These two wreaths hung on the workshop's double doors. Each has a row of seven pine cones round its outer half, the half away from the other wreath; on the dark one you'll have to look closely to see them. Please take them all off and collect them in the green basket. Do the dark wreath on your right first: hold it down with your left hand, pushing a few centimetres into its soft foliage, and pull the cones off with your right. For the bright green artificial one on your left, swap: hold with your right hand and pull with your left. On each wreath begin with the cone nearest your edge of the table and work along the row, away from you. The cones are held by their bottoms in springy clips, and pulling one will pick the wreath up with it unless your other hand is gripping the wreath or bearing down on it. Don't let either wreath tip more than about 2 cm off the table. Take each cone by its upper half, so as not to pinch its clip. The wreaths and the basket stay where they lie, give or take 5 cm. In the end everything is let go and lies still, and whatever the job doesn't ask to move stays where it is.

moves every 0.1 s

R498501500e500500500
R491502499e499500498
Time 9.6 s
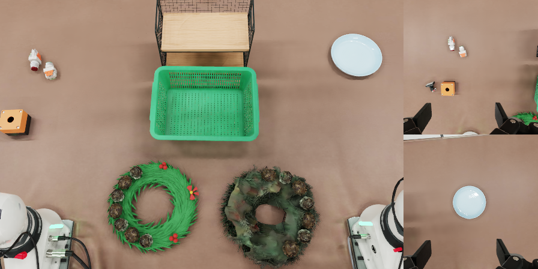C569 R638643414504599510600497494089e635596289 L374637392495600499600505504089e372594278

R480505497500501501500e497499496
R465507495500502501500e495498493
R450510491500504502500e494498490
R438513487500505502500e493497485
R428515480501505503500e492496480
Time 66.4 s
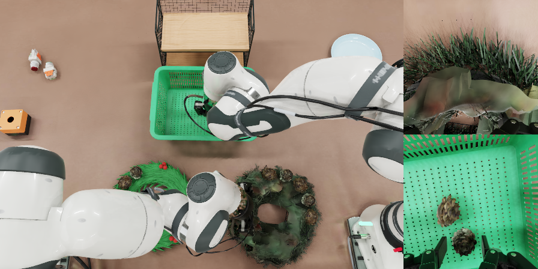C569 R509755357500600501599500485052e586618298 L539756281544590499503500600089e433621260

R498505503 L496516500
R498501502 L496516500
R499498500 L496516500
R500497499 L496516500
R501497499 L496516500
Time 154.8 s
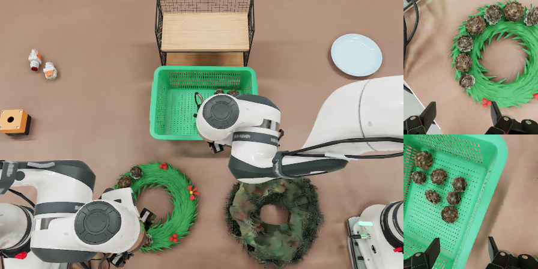C569 R502729334492597522533523408069e601603283 L458723259500600499553501585078e355595258

R486499448490503510500
R485500450490503511508
R483501451490503511508
R482502453490503511507
R479503455490503510505 L499505501
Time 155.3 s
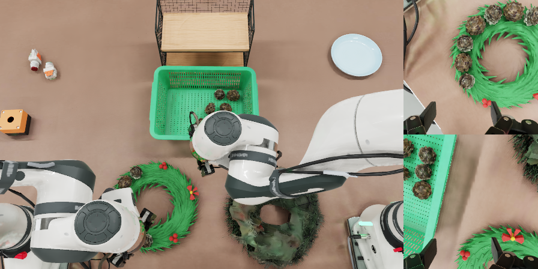C569 R494731317481598512528517406077e600603281 L458723258500600499553501585078e355595258

R476505456490503510500e491503489 L499510501500501500500e507499496
R474507458490503510500e488505490 L498515501500502500500e511498497
R471509460491502509500 L498520502501503500500
R470511464492501509500 L499524502501504500500
R468512469492501509500 L501526501500504499500
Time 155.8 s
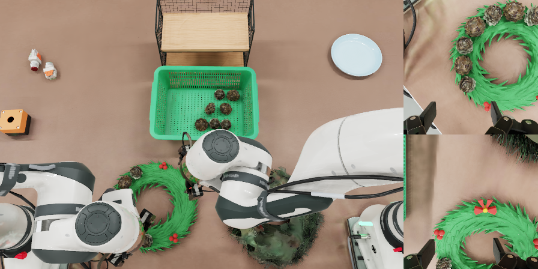C569 R484734300472596502523509403081e595606278 L457726259499600500556501583078e357595257

R468518472492501509508 L501527501500504499505
R469524474493501509508 L501528501500504499505
R472527478493501508508 L501527501500504500505
R479529487494501507500 L501529501500505500500
R484528495495501506500 L501531501500506499500
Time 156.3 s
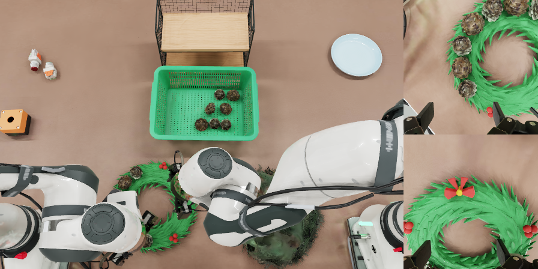C569 R475745289465593494521502402089e585612280 L456733259499600499560501580083e363594259

R490524502497501505500 L501534501500506499500
R493521504498500504500 L501535502501505499500
R495511504498500504500 L501528502501504500500
R496509503499500503500 L501526502501503500500
R497507503499500503500 L501524502501503500500
